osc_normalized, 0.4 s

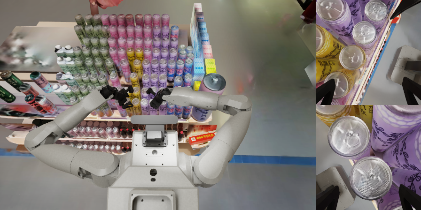R 534 33 243, 23 41 -88, 86 -50 -1, 77. L 498 204 318, 21 -50 -84, -92 -40 1, 89. Camera -120 -24 1324, 50 2 -86, 2 -100 -2

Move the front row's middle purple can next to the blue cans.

[0.077, 0.067, -0.113, 0.001, -0.003, 0.001, -0.72, 0.000, 0.000, 0.000, 0.000, 0.000, 0.000, -0.99]
